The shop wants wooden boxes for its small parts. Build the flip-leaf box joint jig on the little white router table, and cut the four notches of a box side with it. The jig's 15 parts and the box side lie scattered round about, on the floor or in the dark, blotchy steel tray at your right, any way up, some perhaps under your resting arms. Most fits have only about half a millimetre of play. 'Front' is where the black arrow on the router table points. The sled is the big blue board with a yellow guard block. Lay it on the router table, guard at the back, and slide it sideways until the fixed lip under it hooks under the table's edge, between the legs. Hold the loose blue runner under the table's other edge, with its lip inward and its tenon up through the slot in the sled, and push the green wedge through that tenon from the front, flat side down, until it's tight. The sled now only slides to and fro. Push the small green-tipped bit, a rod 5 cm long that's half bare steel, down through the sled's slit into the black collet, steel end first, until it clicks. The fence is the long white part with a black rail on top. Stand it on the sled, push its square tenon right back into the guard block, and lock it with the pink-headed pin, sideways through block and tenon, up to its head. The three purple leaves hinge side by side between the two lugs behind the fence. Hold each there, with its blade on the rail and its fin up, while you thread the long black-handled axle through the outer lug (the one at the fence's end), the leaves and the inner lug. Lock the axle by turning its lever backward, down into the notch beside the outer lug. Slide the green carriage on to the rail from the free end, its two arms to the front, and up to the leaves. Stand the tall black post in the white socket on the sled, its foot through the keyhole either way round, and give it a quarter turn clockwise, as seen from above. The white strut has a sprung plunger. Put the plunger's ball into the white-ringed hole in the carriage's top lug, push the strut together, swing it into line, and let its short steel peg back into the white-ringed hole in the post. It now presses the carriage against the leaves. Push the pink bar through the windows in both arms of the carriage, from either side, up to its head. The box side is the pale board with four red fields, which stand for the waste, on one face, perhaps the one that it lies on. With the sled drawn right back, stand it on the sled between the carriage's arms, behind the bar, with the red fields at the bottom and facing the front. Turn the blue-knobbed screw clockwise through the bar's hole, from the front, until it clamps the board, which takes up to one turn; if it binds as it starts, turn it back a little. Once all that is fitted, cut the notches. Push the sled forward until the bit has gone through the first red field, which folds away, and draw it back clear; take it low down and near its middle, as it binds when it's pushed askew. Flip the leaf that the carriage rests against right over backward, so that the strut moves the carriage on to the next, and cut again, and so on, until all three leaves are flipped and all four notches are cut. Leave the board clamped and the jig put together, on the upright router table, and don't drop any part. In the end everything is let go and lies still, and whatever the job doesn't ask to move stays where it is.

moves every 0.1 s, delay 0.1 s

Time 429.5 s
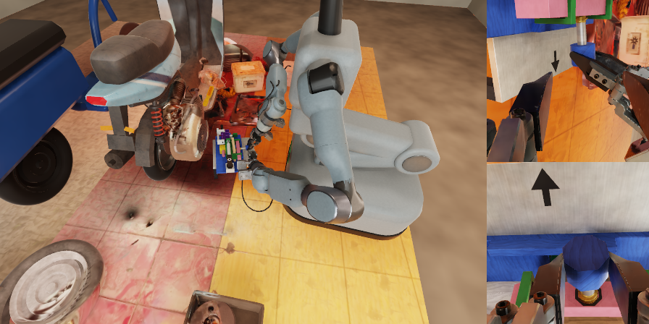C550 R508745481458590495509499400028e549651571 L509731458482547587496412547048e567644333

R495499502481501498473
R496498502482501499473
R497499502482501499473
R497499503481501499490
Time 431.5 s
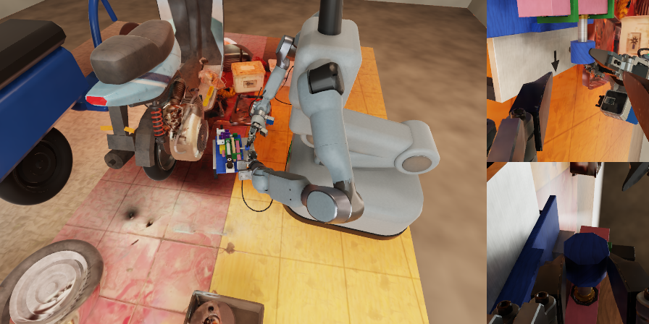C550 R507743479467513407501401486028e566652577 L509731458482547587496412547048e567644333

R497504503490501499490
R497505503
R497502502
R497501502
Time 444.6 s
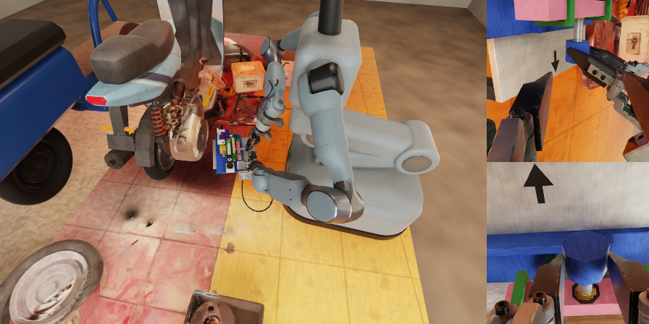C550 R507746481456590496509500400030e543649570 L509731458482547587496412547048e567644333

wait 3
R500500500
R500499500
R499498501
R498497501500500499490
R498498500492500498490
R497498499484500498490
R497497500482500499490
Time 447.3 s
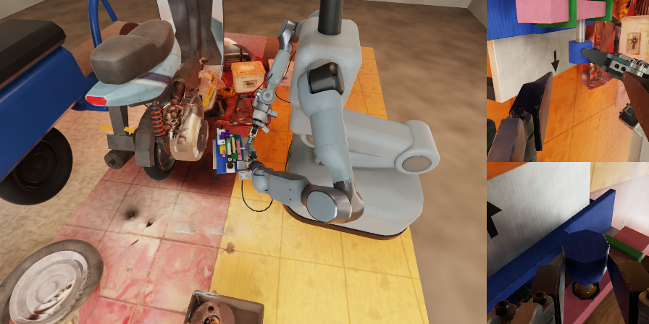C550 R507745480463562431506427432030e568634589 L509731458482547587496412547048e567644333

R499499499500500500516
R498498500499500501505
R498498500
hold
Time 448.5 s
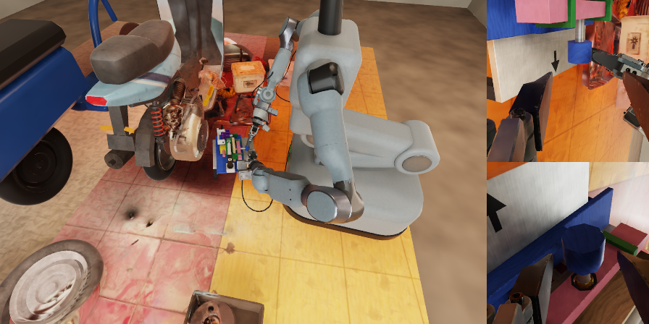C550 R509740487463562431506427432046e571631591 L509731458482547587496412547048e567644333

R506494500
R504498495
R503499497
R502500498
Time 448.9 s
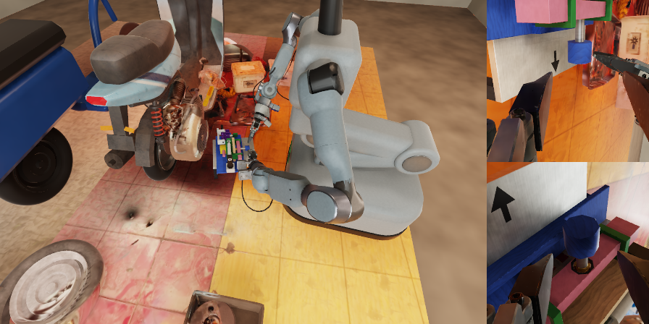C550 R510739486463561430507427432046e574628592 L509731458482547587496412547048e567644333

hold
hold
hold
R504512502501499498460 L499496500497510508460
R508523504502497497460 L498491501494519516460
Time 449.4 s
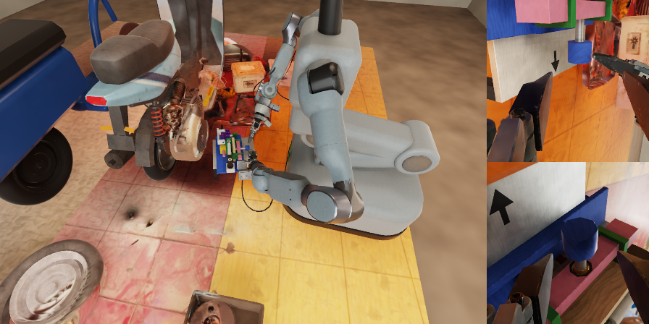C550 R510740486464562430507427432035e573629592 L510731458486548586502413549039e564643333

R509531508502497497465 L492487504494522520462
R509532509502498497485 L492486507495523520481
R509532509503498497500 L489487507495522520496e466496499
R509531508503498497500 L486487508494522520500e464496500
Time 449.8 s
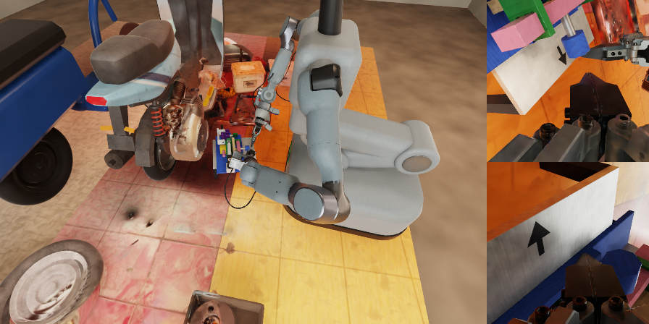C550 R514752488470565430507428431000e570633590 L507727459499554584543424549000e554642332

R505519506 L486488509494523519500
R502508504 L483487511495522519500
R500502502 L480489511495522520500
R500501501 L480489513495522520500e462501510
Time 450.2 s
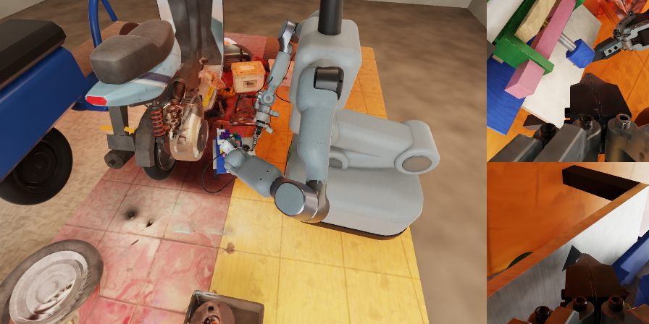C550 R515756489472566431506429430000e568635588 L501723462510563577577446535000e540642335

L478490514494522520500e458499512
L479492512493522520500
L478493514494522519500
L477495514495522519500
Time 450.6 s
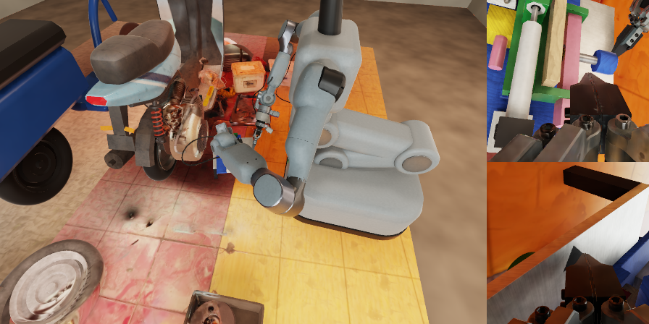C550 R516756489472566431506429430000e568635588 L493720467514573567596473510000e526643340

L476497514494522520500e460495520
L477498513494522520500e459491520
L478500513494523519500
L478502513494522519500
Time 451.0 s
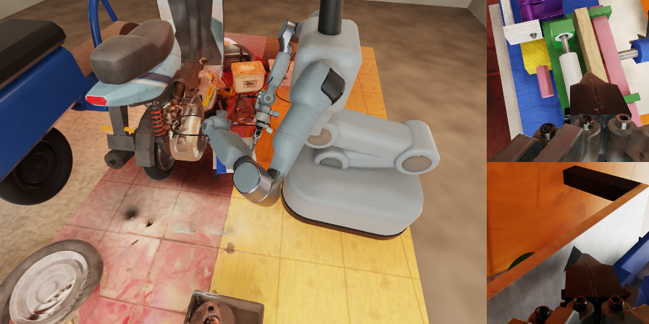C550 R516756489472566431506429430000e568635588 L483720472511582556598502478000e511642349

L478505513494522519500
L480507512493522519500
L481510511493522519500
L483511511494523519500
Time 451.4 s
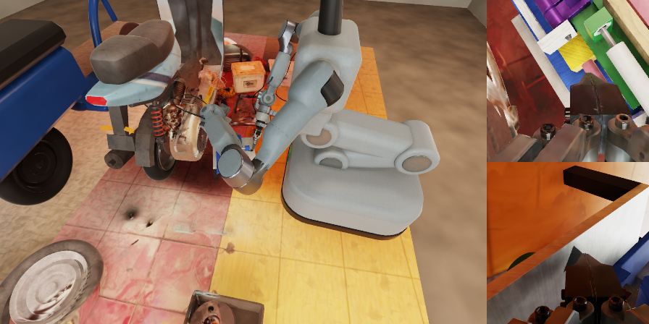C550 R516756489472566431506429430000e568635588 L475723477502589545581525447000e500640358

L485515509493522519500
L487517509493522519500
L491521508493523519500
L491523506493522519500
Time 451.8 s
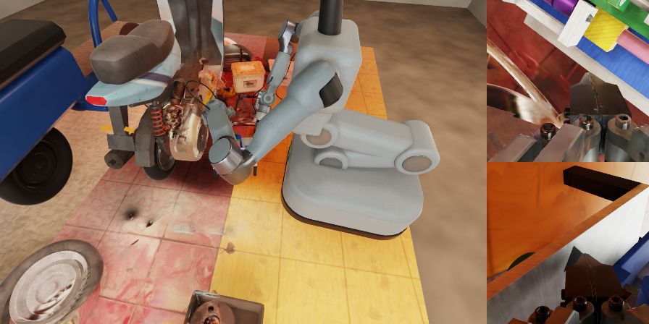C550 R516756489472566431506429430000e568635588 L468731481487592537545539419000e493639367

L494528505494521518500
L496532505494521517500
L498537505496512509500
L497538507498503502500
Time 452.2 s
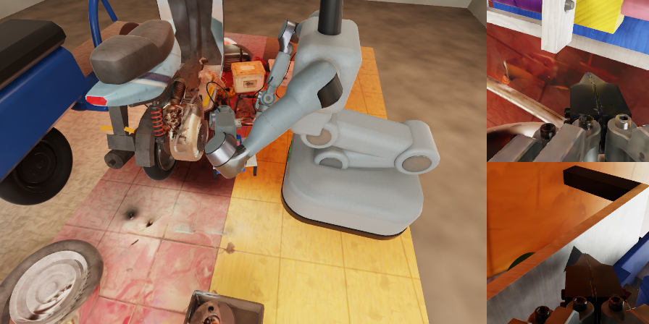C550 R516756489472566431506429430000e568635588 L466742484478591536518540410000e490640372

L495530504
L496521504
L497510503
L500504501
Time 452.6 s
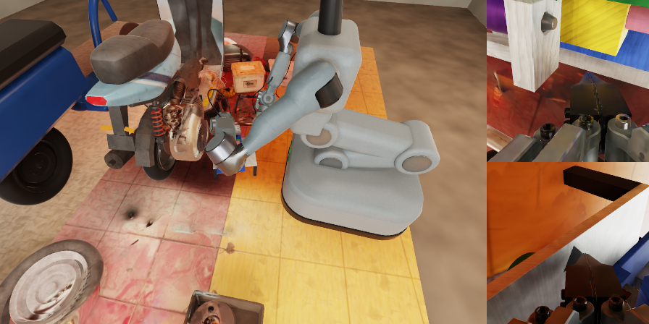C550 R516756489472566431506429430000e568635588 L464750485478591535518539410000e490644377

L501502500
hold
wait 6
L504500500
L508500500501500499500
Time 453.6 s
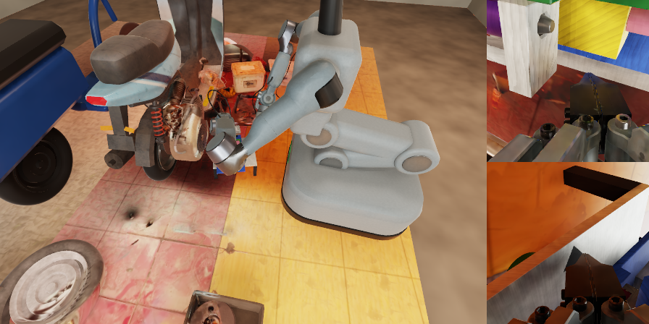C550 R516756489472566431506429430000e568635588 L464751485478591535518539410000e490644377

L510500500
L509501499
L509501501
L510502501
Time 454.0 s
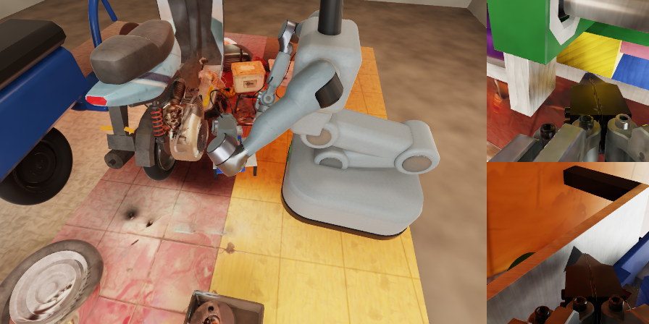C550 R516756489472566431506429430000e568635588 L468751486478591536518540410000e491645377

L511502501
L514501501
L518502502
L519502502
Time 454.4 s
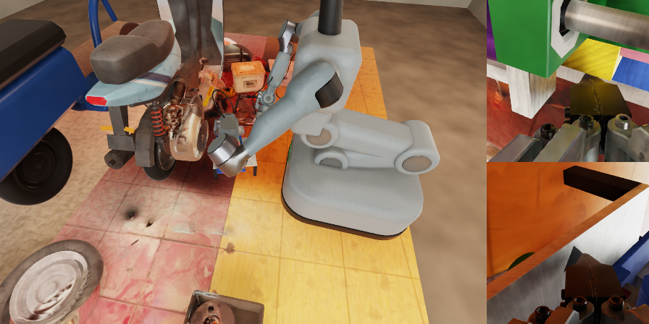C550 R516756489472566431506429430000e568635588 L469751486476590536519540410000e491645377

L520503501
L521503501
L522504501500502498500
L522504501500502498500
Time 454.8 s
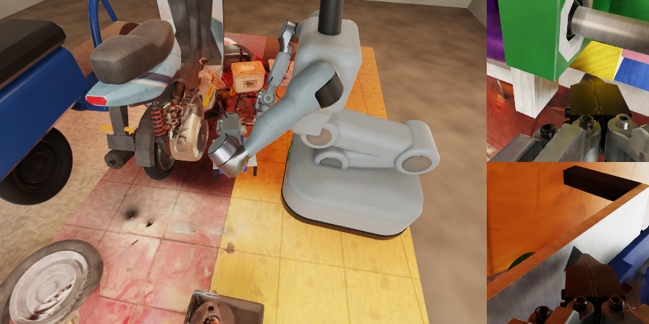C550 R516756489472566431506429430000e568635588 L471750486475590536518541411000e492646376

L525504501500502497500
L526505501499502496500
L523505500499501497500
L521505500
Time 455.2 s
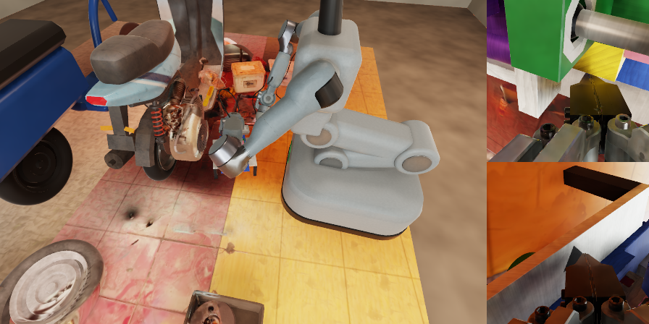C550 R516756489472566431506429430000e568635588 L474750487476590536519541411000e492646376

L522505500499502497500
L522505500499502497500
L522506500499502497500
L522506500499502497500
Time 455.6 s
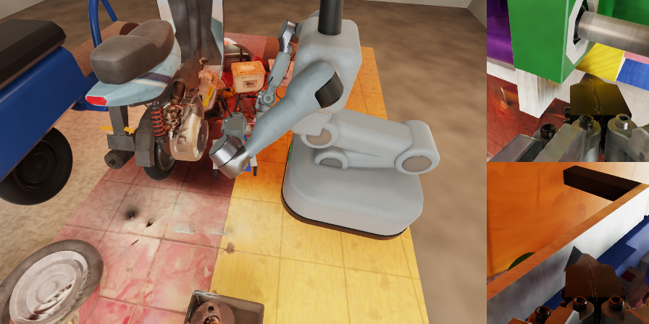C550 R516756489472566431506429430000e568635588 L476750487475590536518541411000e492647376

L520506500499502497500
L519506499499502497500
L500500500500500500500
hold
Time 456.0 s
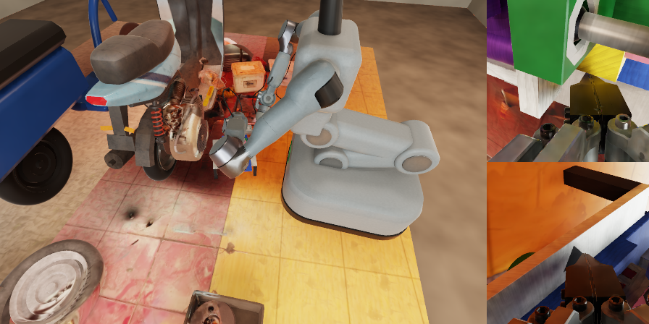C550 R516756489472566431506429430000e568635588 L477750487475590536518541411000e493647376

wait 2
L506502499
L509503499500501498500
L512503499
L514504499
L515504499499501497500
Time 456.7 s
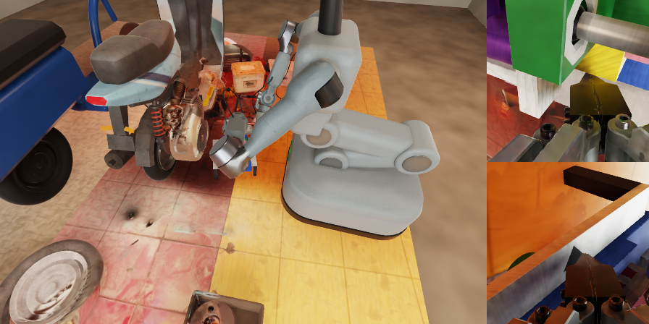C550 R516756489472566431506429430000e568635588 L478750487475590537518542411000e493647376

L516505499499502497500
L518506499499502497500
L520506498499502496500
L519506498499502496500
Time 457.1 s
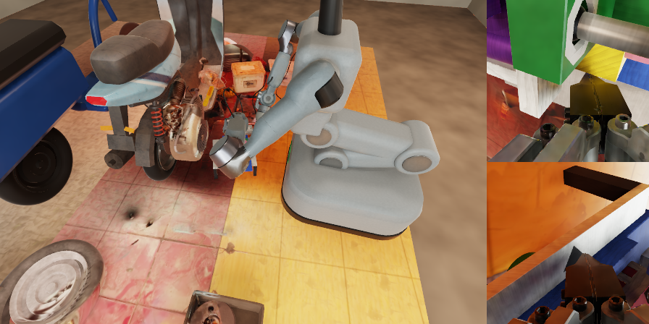C550 R516756489472566431506429430000e568635588 L478750487476590537518541411000e493647376

L518506498499502497500
L515506498498501497500
L515506498498501497500
L515506498499501497500
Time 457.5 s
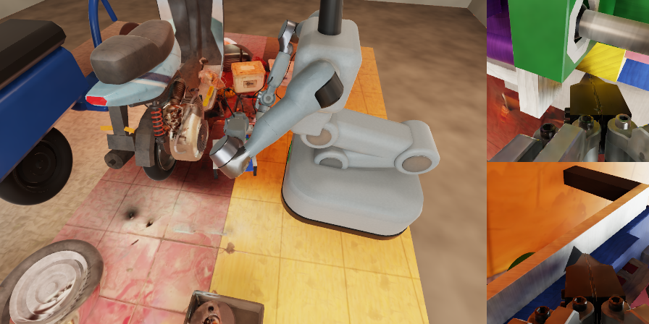C550 R516756489472566431506429430000e568635588 L479750487476590536518541411000e493647377

L514506498499501497500
L514506498499501497500
L514506498499501497500
L514506498499501497500
L507496496500501498500
L500487494500500499500
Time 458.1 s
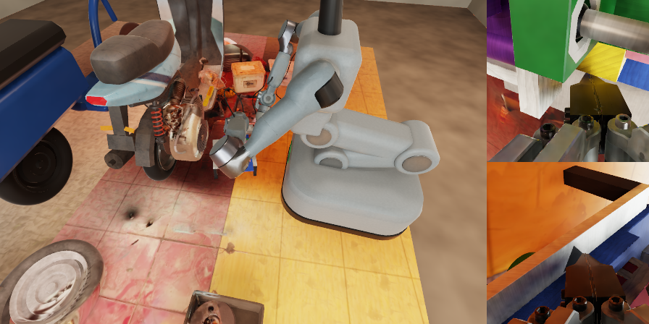C550 R516756489472566431506429430000e568635588 L480750487477590536518541411000e492646377

L503462494493502496500
L507441498487505494500
L505431524485508492500
L504437537482509490500
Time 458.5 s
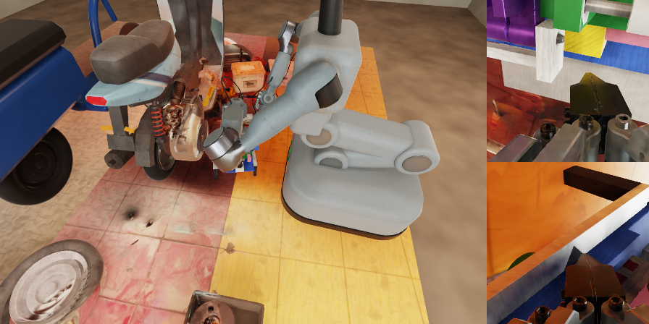C550 R516756489472566431506429430000e568635588 L486733485490598519516521404000e485639385

L496465535484507493500
L490494522485505494500e483474564
L493514506490502496500e489478538
L487515501497499502500
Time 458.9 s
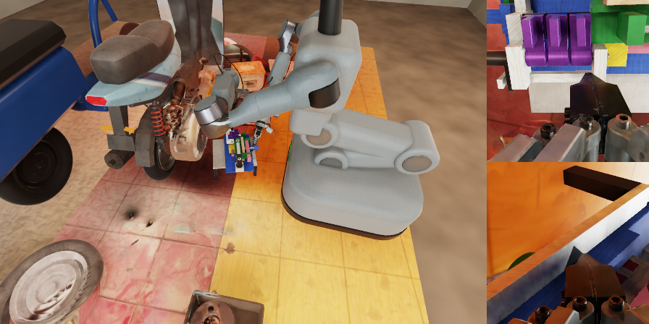C550 R516756489472566431506429430000e568635588 L486726496501600500508500400000e477631407

L494510495
L499503499
hold
L498499500
